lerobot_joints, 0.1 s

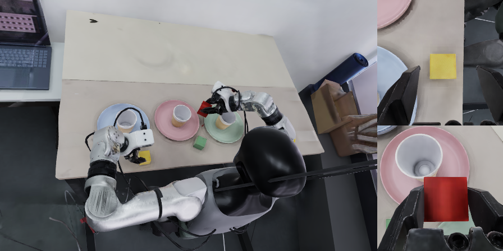R joints -77 -49 39 -4 67 71 18, 328 -27 141, 32 55 -77, 86 -51 -1, 39. L joints 38 92 32 -14 -42 0 -72, 173 207 95, 4 -63 -78, -100 -9 3, 57. Camera -80 304 806, 42 -32 -85, -14 -95 29
{"right_j1.pos": -76.6, "right_j2.pos": -48.7, "right_j3.pos": 39.1, "right_j4.pos": -3.5, "right_j5.pos": 67.0, "right_j6.pos": 71.2, "right_j7.pos": 18.2, "right_grip.pos": 47, "left_j1.pos": 38.1, "left_j2.pos": 92.4, "left_j3.pos": 32.0, "left_j4.pos": -13.6, "left_j5.pos": -42.4, "left_j6.pos": 0.4, "left_j7.pos": -72.3, "left_grip.pos": 69}

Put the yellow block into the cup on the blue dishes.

{"right_j1.pos": -78.8, "right_j2.pos": -46.2, "right_j3.pos": 41.1, "right_j4.pos": -2.7, "right_j5.pos": 65.4, "right_j6.pos": 70.0, "right_j7.pos": 21.1, "right_grip.pos": 24, "left_j1.pos": 38.6, "left_j2.pos": 92.3, "left_j3.pos": 32.9, "left_j4.pos": -13.9, "left_j5.pos": -42.6, "left_j6.pos": 0.2, "left_j7.pos": -71.9, "left_grip.pos": 68}
